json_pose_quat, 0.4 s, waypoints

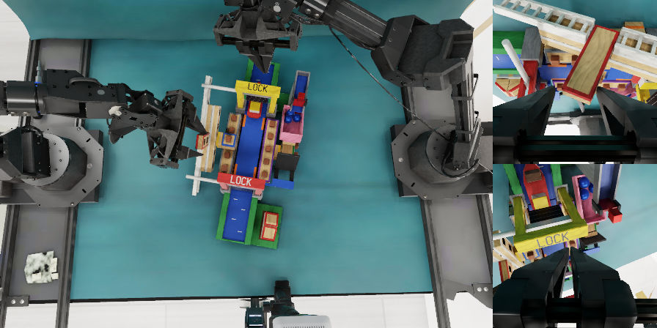R 155 -36 237, -27 -21 -94, -27 -92 29, 0. L 22 108 154, -10 -50 -86, 98 -19 0, 43. Camera -164 7 800, 21 0 -98, -2 -100 0
{"right": {"position": [0.155, -0.036, 0.237], "rotation": [0.128, 0.972, -0.154, -0.120], "gripper": 0.000}, "left": {"position": [0.022, 0.108, 0.154], "rotation": [0.169, 0.742, 0.615, -0.206], "gripper": 0.043}}

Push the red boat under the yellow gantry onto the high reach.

{"right": {"position": [0.187, -0.020, 0.141], "rotation": [0.110, 0.951, -0.130, -0.257]}, "left": {"rotation": [0.169, 0.743, 0.614, -0.206], "gripper": 0.045}}
